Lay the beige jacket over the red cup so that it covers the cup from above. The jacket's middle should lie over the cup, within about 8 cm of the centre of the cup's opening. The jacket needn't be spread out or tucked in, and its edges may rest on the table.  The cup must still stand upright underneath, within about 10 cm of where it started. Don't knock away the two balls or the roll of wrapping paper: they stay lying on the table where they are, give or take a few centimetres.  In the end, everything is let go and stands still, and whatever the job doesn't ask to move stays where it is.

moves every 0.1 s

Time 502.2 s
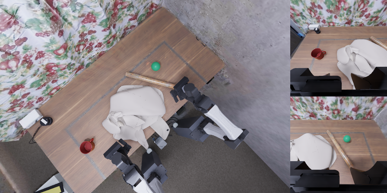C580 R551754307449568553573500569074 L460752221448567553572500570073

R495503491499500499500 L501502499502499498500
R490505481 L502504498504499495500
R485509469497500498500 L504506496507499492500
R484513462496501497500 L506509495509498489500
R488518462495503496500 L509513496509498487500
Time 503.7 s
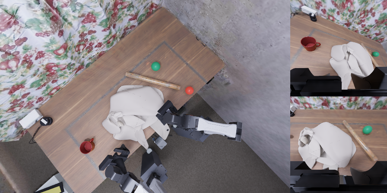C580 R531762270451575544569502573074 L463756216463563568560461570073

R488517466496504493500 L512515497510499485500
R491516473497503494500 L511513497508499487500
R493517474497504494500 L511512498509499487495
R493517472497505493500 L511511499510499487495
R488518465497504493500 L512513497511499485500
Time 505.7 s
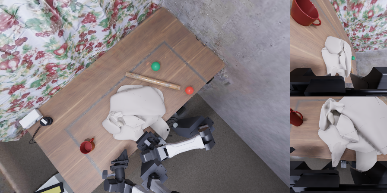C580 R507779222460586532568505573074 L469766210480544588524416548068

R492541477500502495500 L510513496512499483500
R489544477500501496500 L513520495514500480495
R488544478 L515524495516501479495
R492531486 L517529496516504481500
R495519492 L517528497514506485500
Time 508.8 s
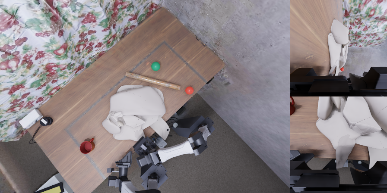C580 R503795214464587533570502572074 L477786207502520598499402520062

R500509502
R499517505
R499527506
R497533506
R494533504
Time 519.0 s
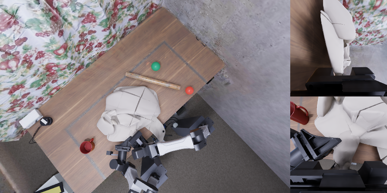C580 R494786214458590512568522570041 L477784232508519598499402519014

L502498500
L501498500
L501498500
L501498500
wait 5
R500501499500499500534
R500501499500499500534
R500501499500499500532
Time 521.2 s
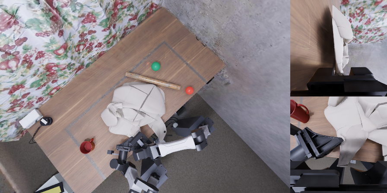C580 R497783212458590511567522571074 L480783232512518598499402518011

R533459507503497505500 L494499501500497502490
R536467523507497507500 L497498501
R540474534510497508500 L498498500
R536475537512496510500 L497490499
R530474537512495513500 L497484498502500501490
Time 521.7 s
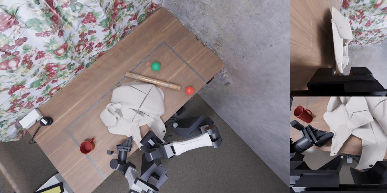C580 R511775216454588514564522574074 L479784232510519598499402519011

R528474538513494514500 L496477498503500501490
R517479530511495511500 L497479499503500501490
R517481532511495512500 L497472498504501500490
R519484533512494513500 L496466497504501499490
R528488537513493513500 L495461497505501499490
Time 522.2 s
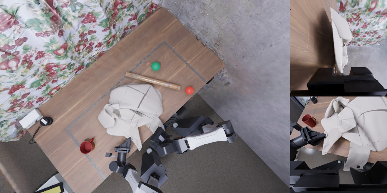C580 R522771227441579519555522581074 L476777231506517598501401517011

R530486539514492515500 L495453497506501499490
R526486539514491517500 L496451497506502497490
R521488534513491515500 L499456496505503496490
R520491533514491515500 L499453497506503496490
R520493531514489516500 L500450497507504496490
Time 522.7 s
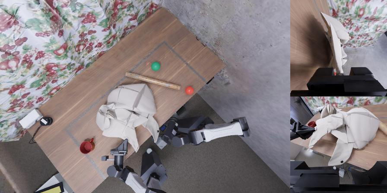C580 R534770239427565521543520588074 L472763230501511599501401511011

R519496527512490514500 L501453497506504496490
R520496526512489513500 L501447498507504497490
R519496524513488513500 L501444498508504498490
R520498523513488513500 L502444499508504498490
R522500522513488512500 L502441499509504499490
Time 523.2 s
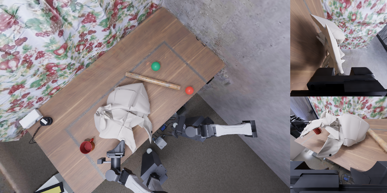C580 R543771250415549521532516593074 L469750230499504600498400504011

R521500520513487512500 L502437500510504500490
R521501519513486511500 L503435500510503501490
R521502516513485510500 L503434500511503503490
R519503511512484509500 L503437499510502503490
R516503505511484508500 L503442499509501503490
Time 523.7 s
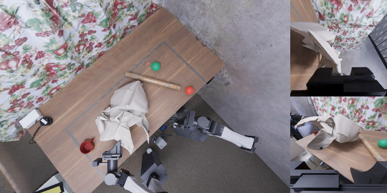C580 R551771261408533522526511596074 L466735231498496600496400496012

R513504500510484506500 L504449499508501503490
R508503494508485504500 L505457499507501504490
R506503493507486503500 L504461499507500504490
R506504494506489503500 L503463499506500504490
R507505497505491502500 L503463499506500504490
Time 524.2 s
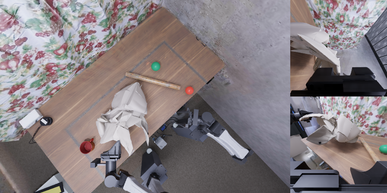C580 R555771264404525514516505599074 L466726231499492600494400492013

R507504498505493502500 L503464499506499505490
R506503497505493502500 L503465499506499505490
R506505497504494502500 L502467499506499504490
R506506498504494502500 L502466499506499504490
R505505498504495501500 L502467499506498505490
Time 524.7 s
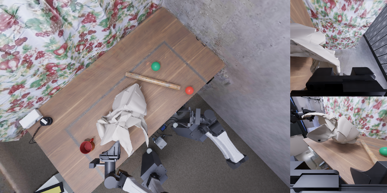C580 R557772265403522511512503599074 L466722231499490599494401490013

R503504497503496500500 L502471499505498505490
R502504496503496500500 L502474499505498505490
R502504497502498499500 L502474499505498504490
R502505498 L502475499505498504490
R502505499 L502475499505498504490
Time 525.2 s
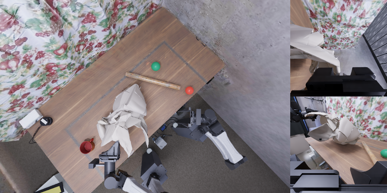C580 R557771265402520508508501600074 L465720231499489599494401489013

R502505499 L502477499504498505490
R502504499 L503483499503499504490
R501503500 L502491500
R501502500
L499504502
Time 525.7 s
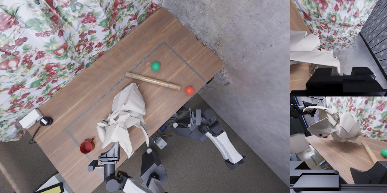C580 R558772264403521508508500600074 L466714230499485599500401485013

L498504501
L498504501
L498504501
L498504501
L498504501
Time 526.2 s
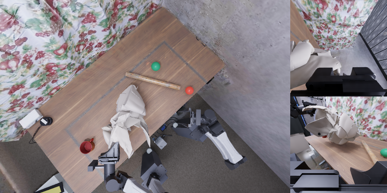C580 R558773264403522508509500600074 L466714230498485599500401485013

L498504501
L498504501
L498504501
L498504501
L498504501
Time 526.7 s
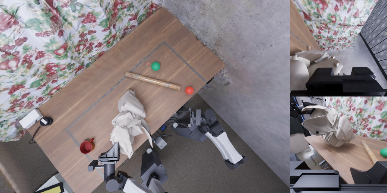C580 R558773264403522509509500600074 L466714230498485599500401485013

L499504501
L499503501
L500502500
hold
hold
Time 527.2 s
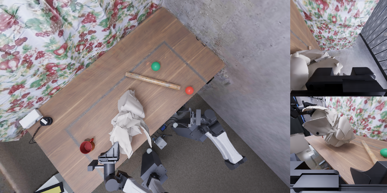C580 R558773264403522509509500600074 L466715230498485599499401485013

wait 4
L496496504
L491492508500499500490
L483485515
L478476520501497501490
L472473525501496503490
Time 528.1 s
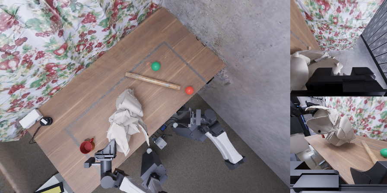C580 R558773264403522509509500600074 L460713235497487599497401487013

L469475527501495503490
L477483520501496502490
L476490521501496502490
L475493523501497502490
L478491522501498503490
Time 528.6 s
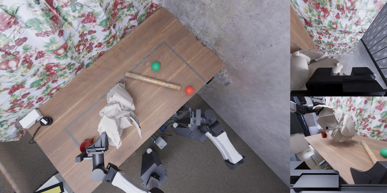C580 R558773264403522509509500600074 L448710244492487599496401487013

L476490524501497504490
L475489524501497505490
L479486521502498506490
L477488523502498506490
L478489523502498505490
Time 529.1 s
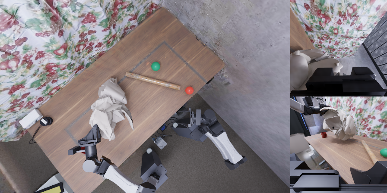C580 R558773264403522509509500600074 L437712254487488598496401488013

L480488522502499505490
L484487519502499505490
L488486515502500506490
L492484513503500506490
L495483511503501507490
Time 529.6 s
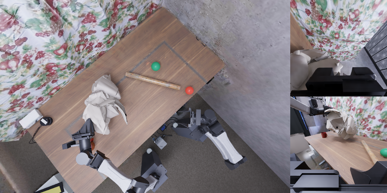C580 R558773264403522509509500600074 L427713261483489598495401488013

L499484509503501507490
L501484507503502507490
L502483506503502506490
L501482506503502507490
L501482507503502507490
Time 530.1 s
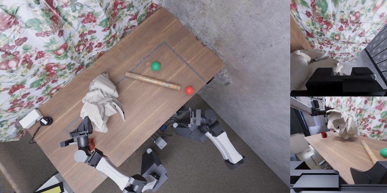C580 R558773264403522509509500600074 L424714264482490598495401489013

L502482507503502507490
L504482505503502507490
L507483503503503507490
L509482501503503507490
L509481501503503507490
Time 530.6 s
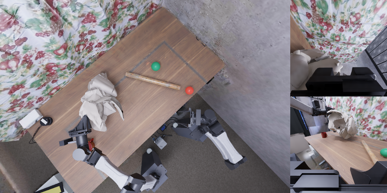C580 R558773264403522509509500600074 L422714265481490598495401489013

L509481501503503507490
L510481501503503507490
L509482500503503507490
L508487499503503505490
L506492499502503504490
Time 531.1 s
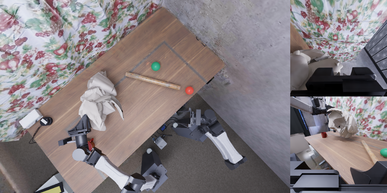C580 R558773264403522509509500600074 L424711265483488598499401487013

L505495499501502503490
L503497499
L501498499
L500498499
hold
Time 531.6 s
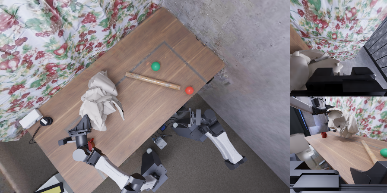C580 R558773264403522509509500600074 L425710265485487598500401487013

hold
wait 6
L492500496
L484500493
L472502488
L460508484
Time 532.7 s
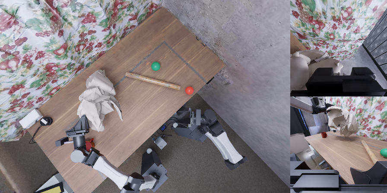C580 R558773264403522509509500600074 L422706264486484598505401484013

L451515481498499495490
L449519480498500493490
L464519487497501492490
L473523490497501491490
L477527490497502491490
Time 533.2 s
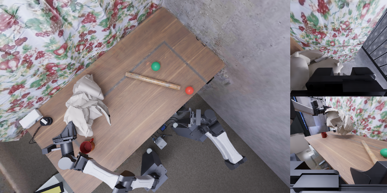C580 R558773264403522509509500600074 L406708256484483597508402484013

L490532494498503492490
L499538496498503492490
L515538495498503492490
L528533493498503493490
L542516489499505496490
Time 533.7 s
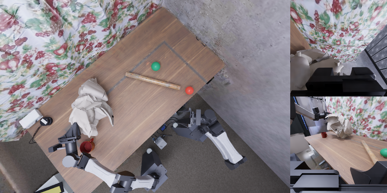C580 R558773264403522509509500600074 L406722255484487598500401486013

L552502487500506500490
L541501492499506500490
L541509495498507497490
L542514496498507496490
L534515496498505495490
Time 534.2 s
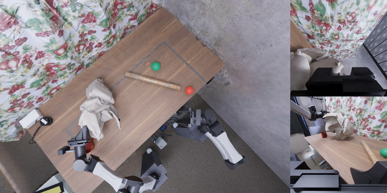C580 R558773264403522509509500600074 L422721251489484598505401484013

L538517495497506495490
L540523495496507494490
L533523495496505492490
L536527495495506492490
L538532495494507491490
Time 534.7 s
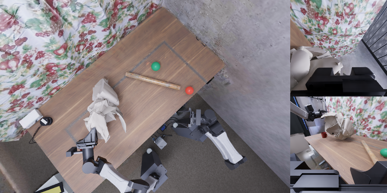C580 R558773264403522509509500600074 L434721248493482598508402483013

L543539492493507490490
L544541493493508490490
L533539496493507490490
L528540497492507490490
L524541497492506489490
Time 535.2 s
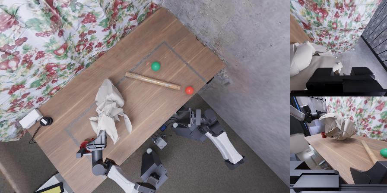C580 R558773264403522509509500600074 L446724245497482598509402482013

L523542496491505488490
L522541497491505488490
L517538499491505488490
L515538499491505488490
L514538500491505488490
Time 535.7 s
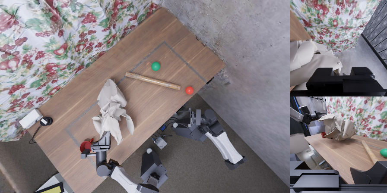C580 R558773264403522509509500600074 L452727243499483598510402483013

L515538499491505488490
L515538499491505487490
L515538499491504487490
L513538499491504487490
L511536500491504487490
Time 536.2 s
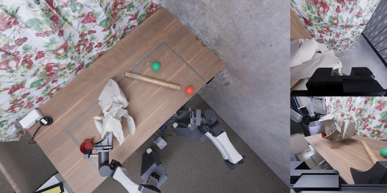C580 R558773264403522509509500600074 L455728242500483599510402483013

L508535501491504487490
L507534501491504487490
L507534501491504487490
L507534502491504486490
L506534502491504486490
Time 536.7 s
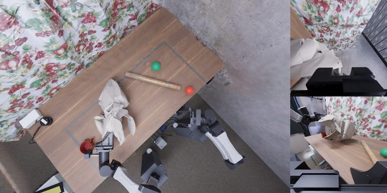C580 R558773264403522509509500600074 L456730242501484599509402484013

L505532502492503487490
L502525501493502489490
L498520501494500490490
L495514501495499491490
L494511501496499493490
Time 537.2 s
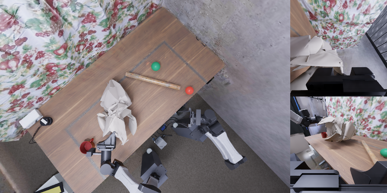C580 R558773264403522509509500600074 L458735243503488599503401488013

L495508501497499495490
L496506501498499496490
L496504500499499497490
L497503500
L497502500
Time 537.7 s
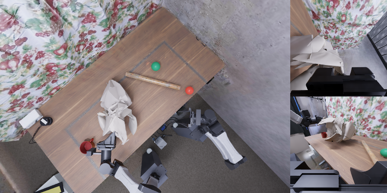C580 R558773264403522509509500600074 L458736243503490599500400490013

L498502501
L498502501
L498501501
L498501500
hold
hold
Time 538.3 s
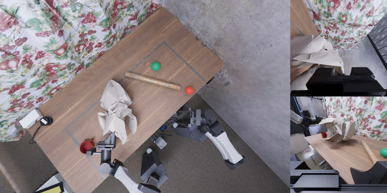C580 R558773264403522509509500600074 L457737243502490600499400491013

hold
hold
hold
hold
hold
L504500504500497499490
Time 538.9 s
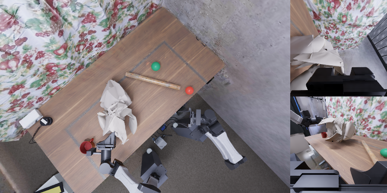C580 R558773264403522509509500600074 L457737243502490600498400490013

L508501507500494498490
L513501512500490497490
L518498516500488497490
L519499519500486496490
L517501519499485495490
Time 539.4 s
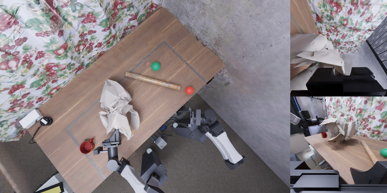C580 R558773264403522509509500600074 L463738248489490599494401489013

L513505520498483494490
L511508520498482493490
L507515522497482492490
L505522523496482490490
L500533526494484488490
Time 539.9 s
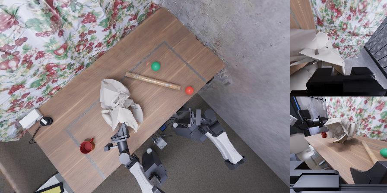C580 R558773264403522509509500600074 L471738256474488596492401486013

L496542527492485486490
L492543520491488487490
L489549518489490486490
L488555517487491485490
L489559518486492484490
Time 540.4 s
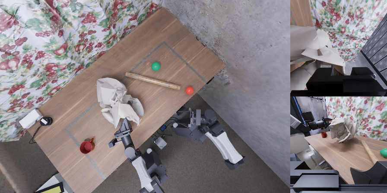C580 R558773264403522509509500600074 L472739264463482591491403477013

L491560517484494484490
L491563515482495484490
L492564514481496484490
L493566514480497484490
L495567514480497484490
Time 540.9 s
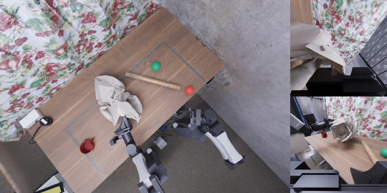C580 R558773264403522509509500600074 L471740267458480589488405473013

L495569514479498485490
L496570515478498485490
L496571514478499485490
L497570512477499485490
L497569511477500486490
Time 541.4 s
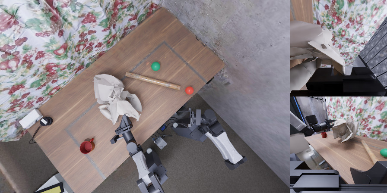C580 R558773264403522509509500600074 L470741269456479588486405471013

L498569510477500486490
L498568510477500486490
L498568510476500486490
L498568509476501487490
L499568509476501487490
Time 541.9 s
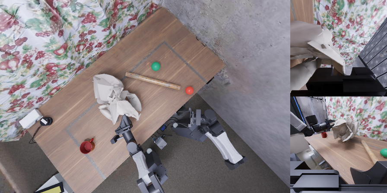C580 R558773264403522509509500600074 L470741269455480587486405471013

L499568509476501487490
L499568509476501487490
L499567509476501487490
L499567509477501487490
L499567509477501487490
L499567509477501487490
L499567509477501487490
L499566509477501487490
L500565509477501488490
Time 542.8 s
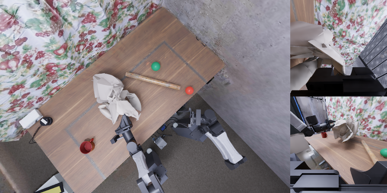C580 R558773264403522509509500600074 L470742269455480587485405471013

L500564508477501488490
L500564508477501488490
L500564508477501488490
L500564508477501488490
L500564508477502488490
L500564508477502488490
L500564508477502488490
L500564508477501488490
L500564508477501488490
L500563508477501488490
L500500500500500500490
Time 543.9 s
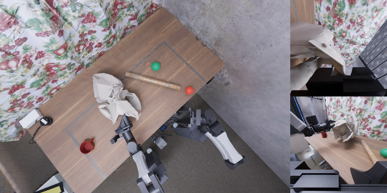C580 R558773264403522509509500600074 L470742269455481587485405471013

hold
L500503501
L500507502497500499490
L500507502497500498490
L500508502497500498490
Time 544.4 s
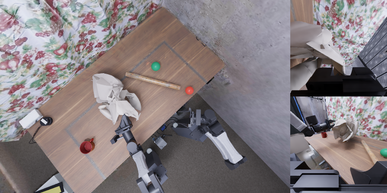C580 R558773264403522509509500600074 L470741269455479587486406470013

R494499499499503502500 L498502505495500497490
R487497498498505503500 L495497508493500496490
R476495498495512506500 L493491511490500495490
R470496503492520507500 L492486512489500494490
R464493509490528509500 L492483512489500494490
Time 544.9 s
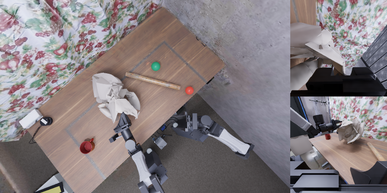C580 R550772256402518504505504600074 L468739272454487588482404477013

R462490518489535511500 L492481511490500495490
R461487525489539513500 L492479510490500495490
R461483526489541515500 L492477509491501496490
R462477527490539518500 L493475508492501496490
R463472525490537521500 L494473507492501496490
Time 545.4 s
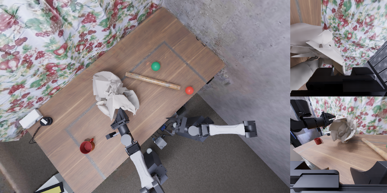C580 R535775254406519528531513594074 L465735277454500589476404488013

R464465526491534524500 L496477502495500498490
R463457523491530526500 L499481498
R463457523491527527500 L501485495
R467464521491524524500 L501484495
R478473516493517519500 L501482495502501502490
